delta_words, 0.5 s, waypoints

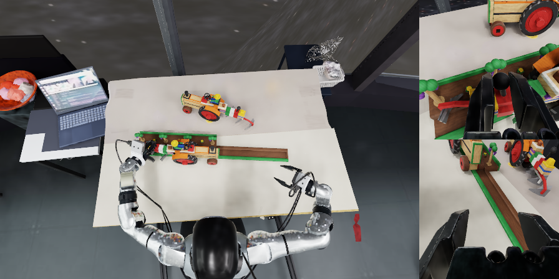R 277 882 202, -78 34 52, 47 -23 85, 54. L -272 887 339, 39 39 83, 91 -2 -42, 17. Camera 1031, -2 93 37, 100 2 0

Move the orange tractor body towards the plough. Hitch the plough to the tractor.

R right 0 tipnear 1 open 1 L right 9 down 2 away 8 cw 7 close 15
